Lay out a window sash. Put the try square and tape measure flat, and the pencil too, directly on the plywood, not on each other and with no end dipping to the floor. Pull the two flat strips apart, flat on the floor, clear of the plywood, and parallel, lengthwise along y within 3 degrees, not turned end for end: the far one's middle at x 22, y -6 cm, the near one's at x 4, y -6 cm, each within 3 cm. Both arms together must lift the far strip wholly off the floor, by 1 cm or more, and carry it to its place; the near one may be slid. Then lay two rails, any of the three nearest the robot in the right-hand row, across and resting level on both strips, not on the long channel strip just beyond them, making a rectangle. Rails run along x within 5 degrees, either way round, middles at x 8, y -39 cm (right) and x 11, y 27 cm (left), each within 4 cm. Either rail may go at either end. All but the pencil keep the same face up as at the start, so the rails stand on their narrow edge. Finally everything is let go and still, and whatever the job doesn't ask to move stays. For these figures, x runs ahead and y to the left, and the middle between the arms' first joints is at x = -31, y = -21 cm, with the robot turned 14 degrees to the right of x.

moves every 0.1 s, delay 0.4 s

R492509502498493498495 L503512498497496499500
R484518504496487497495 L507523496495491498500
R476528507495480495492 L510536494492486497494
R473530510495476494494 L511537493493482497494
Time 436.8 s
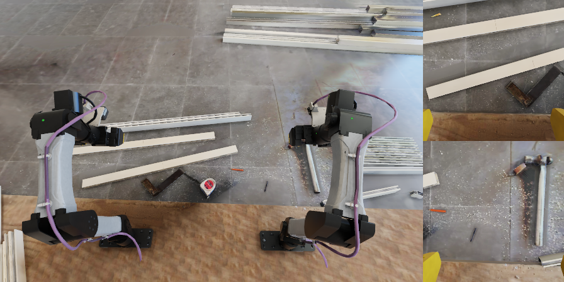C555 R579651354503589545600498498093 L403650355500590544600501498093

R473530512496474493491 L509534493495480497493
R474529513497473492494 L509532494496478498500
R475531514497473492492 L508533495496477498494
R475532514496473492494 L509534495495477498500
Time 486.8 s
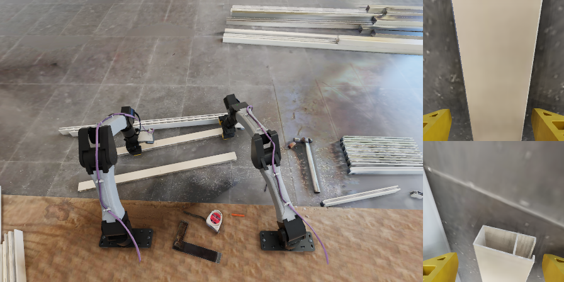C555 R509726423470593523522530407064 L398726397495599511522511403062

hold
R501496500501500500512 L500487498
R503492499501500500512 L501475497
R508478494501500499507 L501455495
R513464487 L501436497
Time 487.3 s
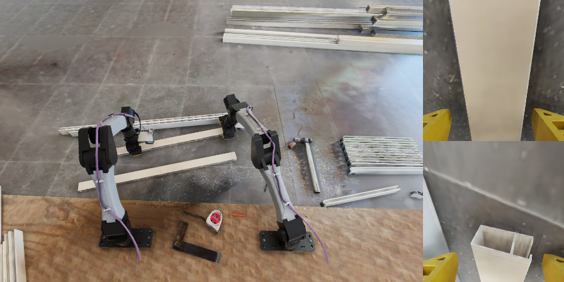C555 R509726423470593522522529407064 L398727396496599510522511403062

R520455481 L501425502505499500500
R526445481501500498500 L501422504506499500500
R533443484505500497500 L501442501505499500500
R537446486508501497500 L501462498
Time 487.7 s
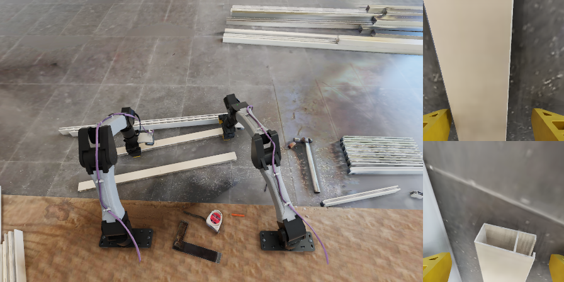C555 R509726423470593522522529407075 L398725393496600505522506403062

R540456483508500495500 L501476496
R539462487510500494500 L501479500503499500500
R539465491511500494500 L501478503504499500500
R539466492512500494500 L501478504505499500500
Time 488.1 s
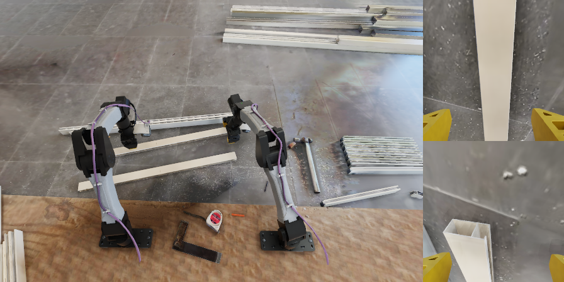C555 R516722413473595514523520405075 L398710395496600508522509403062

R540465493513500493495 L501479505505499500500
R540465493513500493495 L500482505505500500500
R540466493513500492500 L501489504503500500500
R540468493513500492500 L501497502
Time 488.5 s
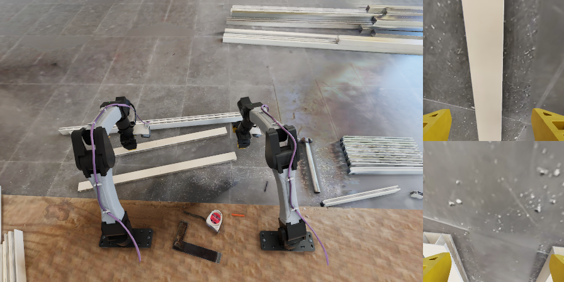C555 R528719403479597508523513403075 L398709393496600505522506403062

R541470491513499492500 L501503500
R542471490512499492500 L501504500
R543471490512499491500 L501504500
R543471490512499491500 L501504500
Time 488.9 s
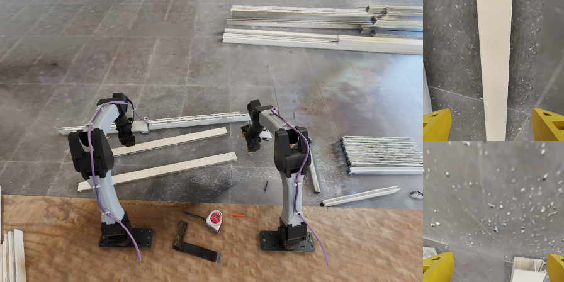C555 R540717395485599507522510403071 L398704394496599510522511403062

R542473489511499491495 L501504500
R542474488511499490495 L501504500
R543475487510499490500 L500504500
R543476486510499489500 L500503500
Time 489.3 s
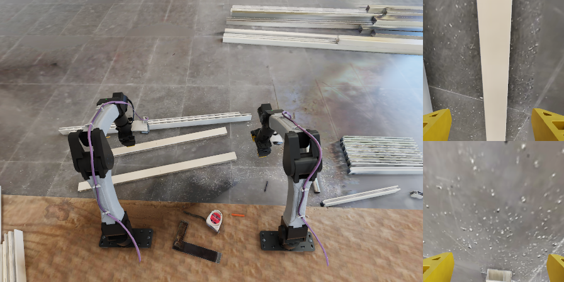C555 R551716388491599507522509403071 L398703394496599510522511403062

R544476486510499489500 L500503500
R544477485510499489500 L500503500
R544478485510499489500 L500503500
R544479484509499488500 L500503500
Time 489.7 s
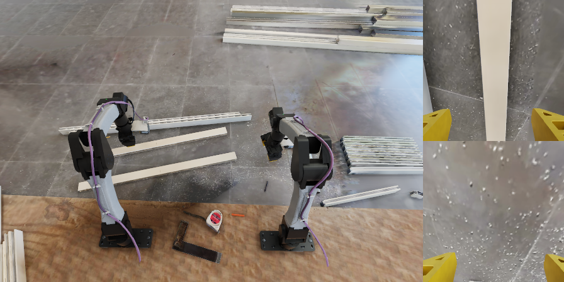C555 R563714380496600507522507403067 L398703394496599510522511403062

R544479484509499488494 L500503500
R544479484509498488494 L500503500
R545480484509498487500 L500503500
R545480483508498487500 L500503500
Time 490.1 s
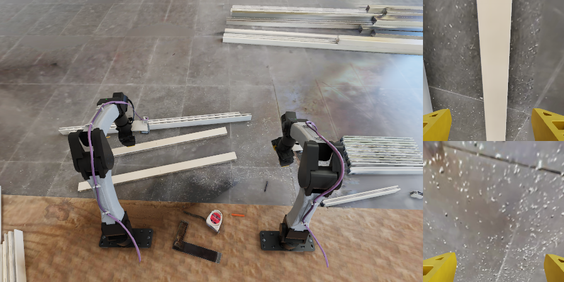C555 R574713372502600506521505402067 L398703394496599510522511403062

R545481483508498487500 L500503500
R545481482507498486500 L500503500
R546481482507498486500 L500503500
R546481482507498485500 L500503500
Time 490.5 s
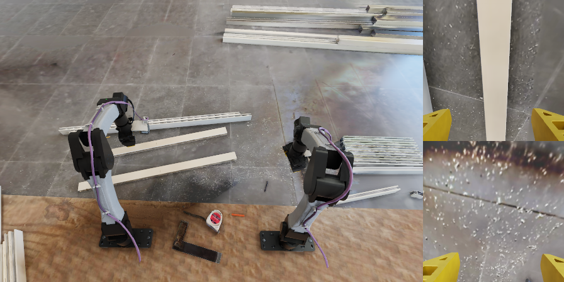C555 R586712364508600505520503402061 L398703394496599510522511403062

R546482482507498485495
R546482481506498485495
R547482481506498485500
R547481481506498484500
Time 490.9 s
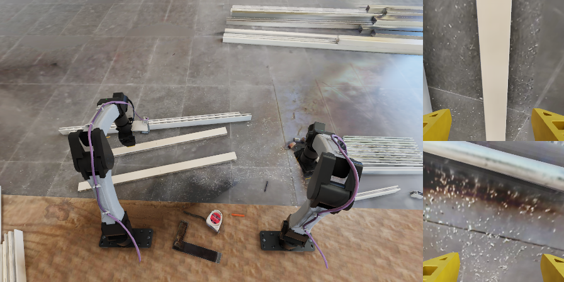C555 R597711356513599504519501402061 L398704394496599510522510403062

R547481480506498484500
R547481480505497483500
R548480480505497483500
R548480480504497482495
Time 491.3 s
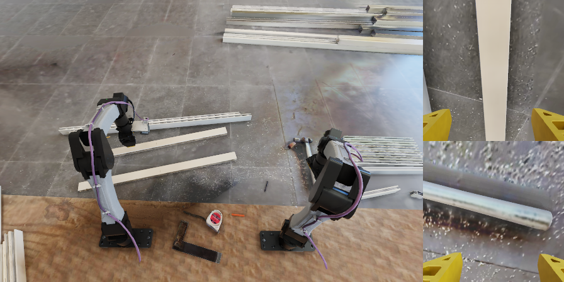C555 R609710348519598503518499402057 L398704394496599509522510403062

R548480480504498482494
R548480481504498482500
R538480488504498483500
R535483490504497484500
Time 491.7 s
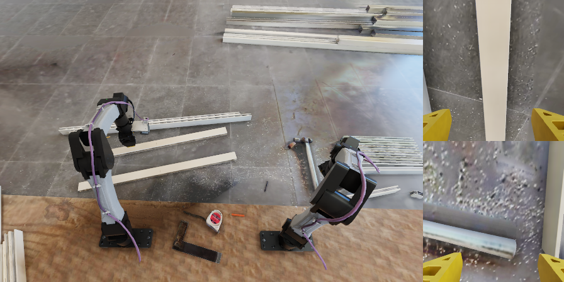C555 R620710340524597502517498401056 L398704394496599509522510403062

R532486491504497485500
R533488489504498485500
R528487493504499486500
R523490498504498487500
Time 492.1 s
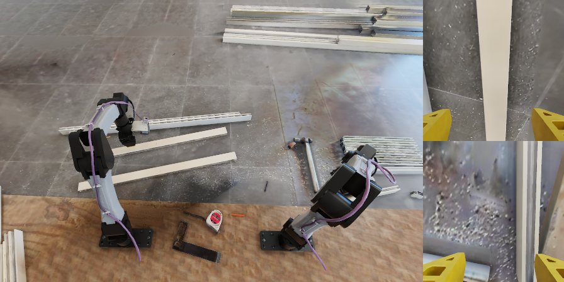C555 R630710333530596501516496401051 L398704394496599510522511403062

R521493501504499488500
R519496500504499489500
R519497499504500490500
R518498499504500490500
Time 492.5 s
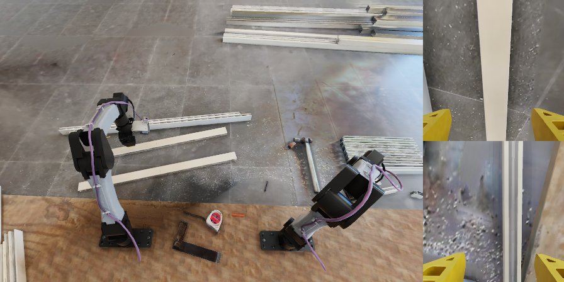C555 R635710330533594502517496402051 L398704394496599510522511403062

R517498500504500491500
R517498501504499491500
R516495502504499491500
R515493503504499491500
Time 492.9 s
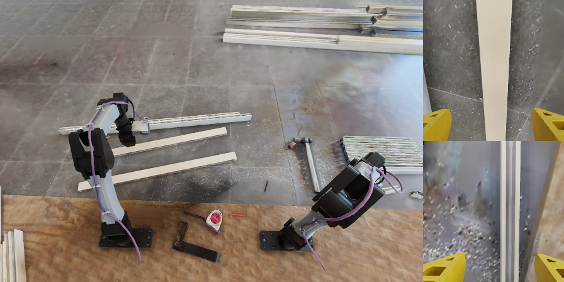C555 R637712329535594502518496402051 L398704394496599510522510403062

R513491504504499491500
R513491503504500491500
R512491503504500492500
R512491503504500492500
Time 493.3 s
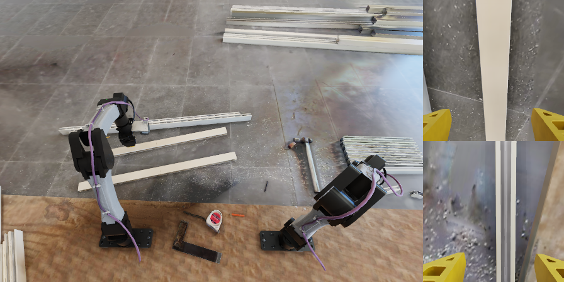C555 R638714328535593502518495402051 L398704394496599510522510403062

R511490503504500492500
R510490503503500493500
R508490503503500494500
R507489502502500495500
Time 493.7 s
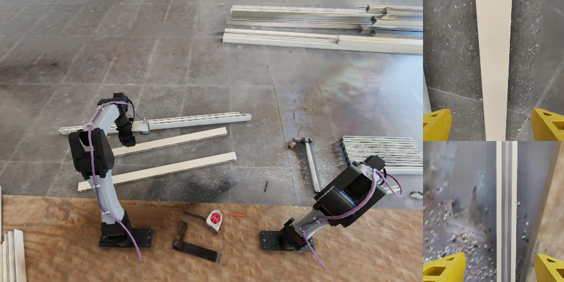C555 R639715328536593503518496402051 L398704394496599510522510403062

R504492501501500497500
R502496500
hold
hold
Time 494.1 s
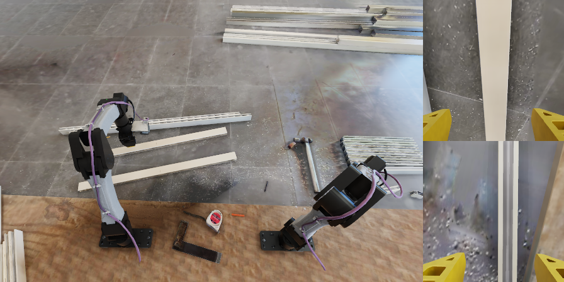C555 R641714329540591505518498402051 L398704394496599510522510403062

hold
R500509496
R501518492
R501527492
R500534494
R500532500
R500528502
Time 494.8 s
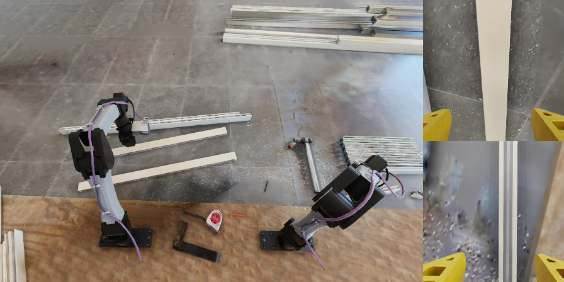C555 R642713329543590506518498402051 L398704394496599510522510403062

R501519503
R501513503
R499511502
R497512500
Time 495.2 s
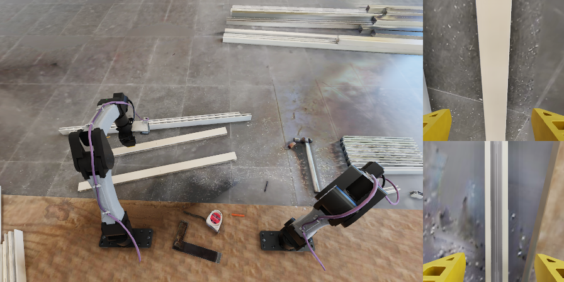C555 R642720326543590505518497402051 L398704394496599510522510403062

R496512499
R495511499
R496507500
R498503501
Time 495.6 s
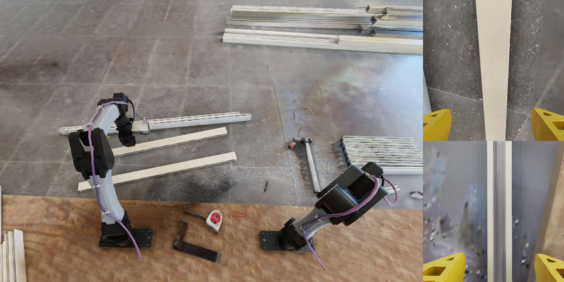C555 R643721327544589506518498402051 L398704394496599510522510403062

R499501502501499500460
R499500502501500500460
R499500501501500500467
R499500501501500501482
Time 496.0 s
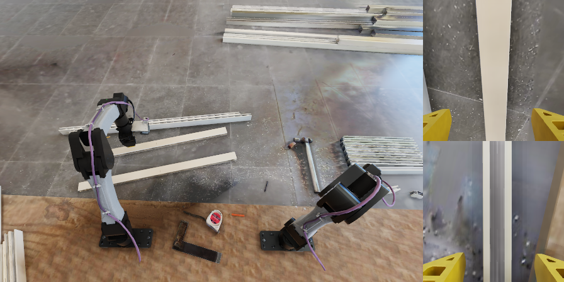C555 R642723326542590505518497402051 L398704394496599510522510403062

R499500501501500501483
R499500501501500501483
R499495501
R499489501
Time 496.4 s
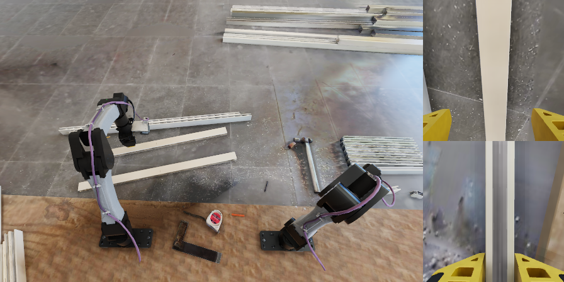C555 R642724326543590505518497402018 L398704394496599510522510403062

R499478500
R499468500
R500455501
R501446500
R503437500
R502433499
R499439497
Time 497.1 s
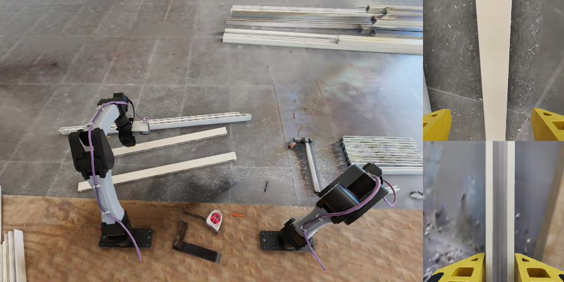C555 R641721327541591506519498402018 L398704394496599510522510403062

R497446495
R494463494
R494475494
R496482495
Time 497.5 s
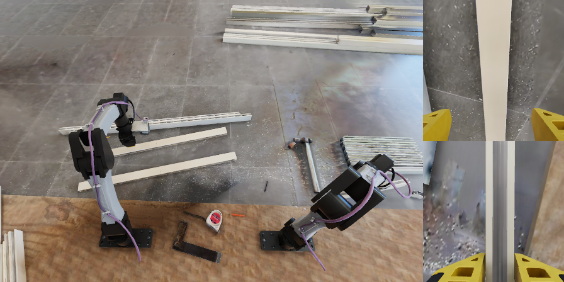C555 R643706328542591507519499402018 L398704394496599510522510403062

R498482496
R501480498501501496490
R502480499501501496490
R503481499501501496490
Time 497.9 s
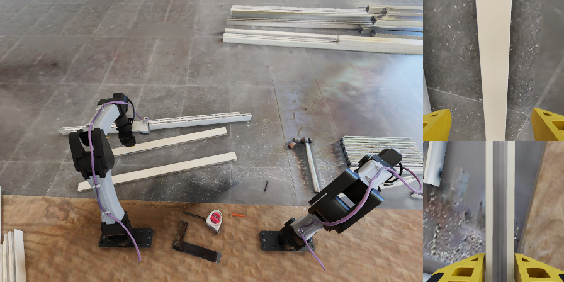C555 R642700328540592506519498402018 L398704394496599510522510403062

R504485500501500496490
R502494499
R500500498
R500502498
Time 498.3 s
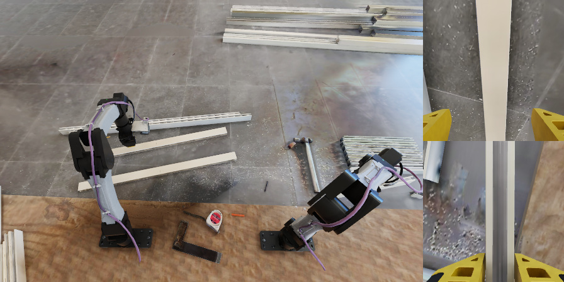C555 R641698327540592506519498402018 L398704394496599510522510403062

R501502498
R501502498
R501502498
R500502499
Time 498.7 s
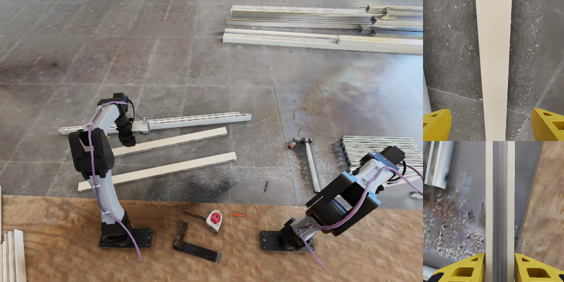C555 R642695327542590507519499402018 L398704394496599510522510403062

hold
hold
hold
hold
R491502509500496500490 L504498499500496499500
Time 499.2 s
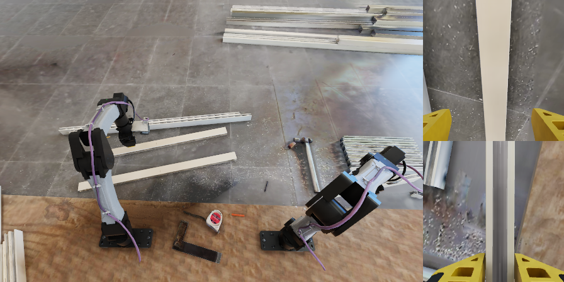C555 R642695327542590507519498402018 L398704394496599510522510403062

R483502518500491500490 L509497498500492499500
R474501527500487500490 L515496496500488498500
R468500535500483500490 L521495494500485498500
R466499536501482500490 L522493493500483497500
R466500534500482500490 L522489493501482497500
R465501533500482501490 L520486494502481498500
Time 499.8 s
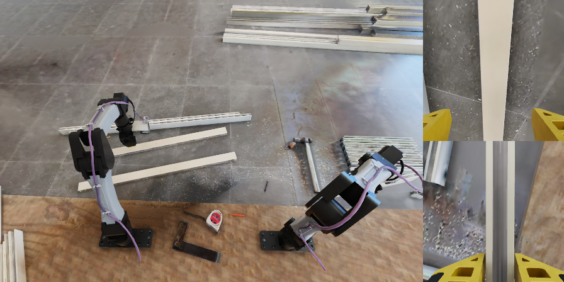C555 R640695329542591507522498402018 L399704394496599509526510404062

R464501534500482501490 L520484493502481498500
R462502532500482501490 L521481492502481498500
R461502530500482501490 L520479491502480498500
R460503528500482501490 L520477491502480498500
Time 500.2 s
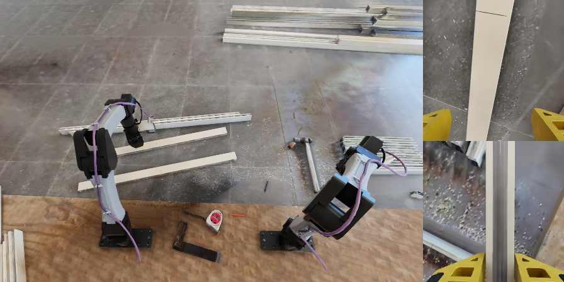C555 R630695340541590515539497408018 L406706393497600507540508409062

R459502527501482501490 L519476490503480497500
R458503526501482501490 L520474490503480497500
R457503525501482501490 L520473490503480497500
R456502525501482501490 L520473491503480497500
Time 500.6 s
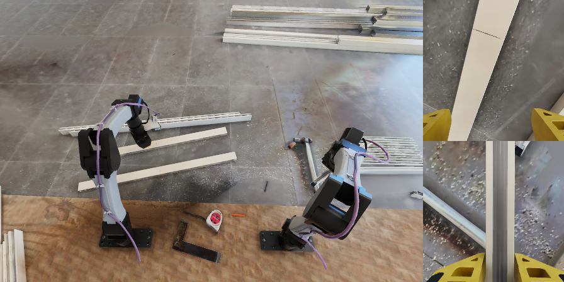C555 R619695349537590522556497417018 L413706392497600506555506417062

R456502524502481501490 L520474491503481498500
R455503522502481502490 L520473492504481498500
R455503520502482502490 L520472493504481497500
R453502521503481502490 L520471493505480497500
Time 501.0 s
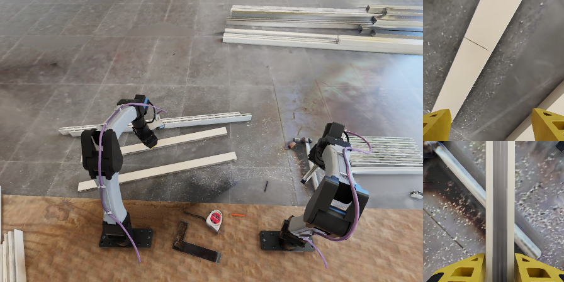C555 R607696357533591527570496429018 L420705390498600504570504428062

R451503520503481502490 L519471494505480497500
R450503518503481502490 L520471494505480497500
R450503517503481503490 L520471494505480497500
R450503515503481503490 L520470494505480497500
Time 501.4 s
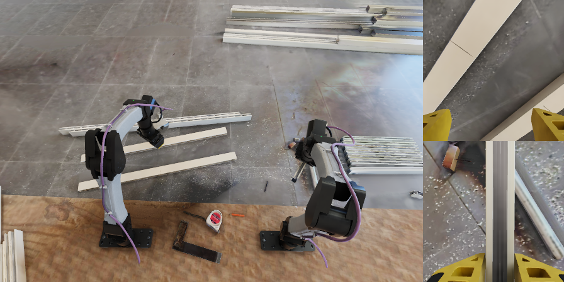C555 R594697362527591531582495443018 L427704388499600503581503441062

R449504514503481503490 L520469495505480497500
R448505511503481503490 L520468496505480497500
R447505510503481503490 L520467497506481497500
R447506508502481503490 L520467498507481496500
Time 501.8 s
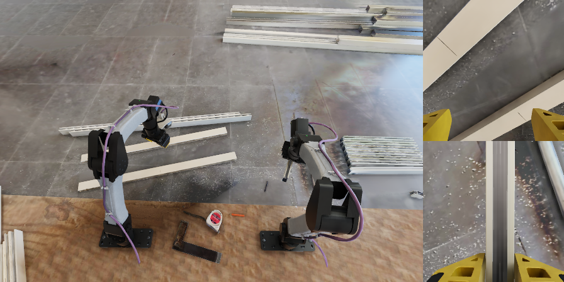C555 R580697365521591536591495459018 L433704386499600502590502457062

R447506506502481504490 L520468498506480496500
R447507504501481504490 L520467498506480496500
R447509502501482504490 L521466498507480496500
R446510501500482503490 L521467498506480497500
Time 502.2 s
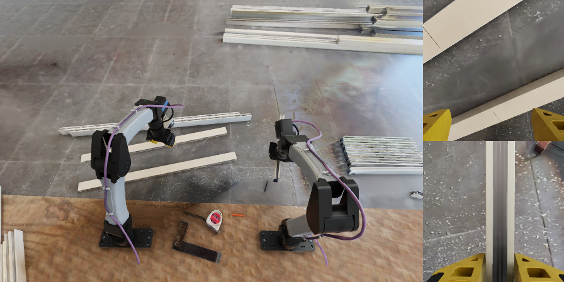C555 R566698367514591540597495477018 L440703384500600501596501473062

R446511500500482503490 L521468497506480497500
R446512498499482503490 L520468498506480496500
R447511497499482503490 L519471497506480497500
R446510496499482503490 L518472497505480497500
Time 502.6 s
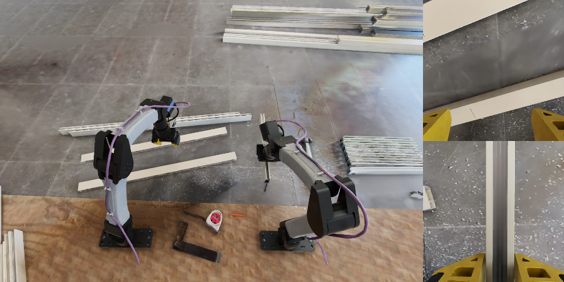C555 R552698367506590543600495495018 L447701383501600502600499491062

R445509496500482503490 L519471498505481497500
R444507496500482504490 L519472498505481497500
R444505496501482504490 L519475497504480497500
R443503496501483505490 L519478496504480497500
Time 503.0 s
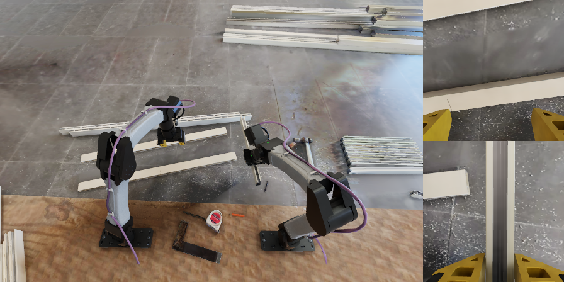C555 R538700364499591542599495513018 L453699381502600503600498509062

R442501496501483505490 L519479497503480497500
R441501495501483505490 L518480497503480498500
R441501494501483505490 L519481498503480498500
R441502492500483505490 L518485497502480498500
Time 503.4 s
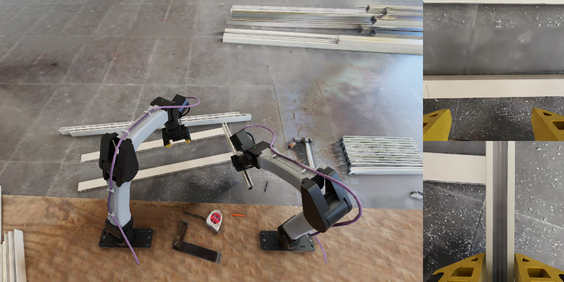C555 R525703360493591540595494530018 L460695380504600505596495526062

R441502492500483505490 L518488497501481499500
R443502492500484505490 L516489497501482499500
R446503491500484505490 L514489498501483499500
R459502494500488505490 L508501498498488502500
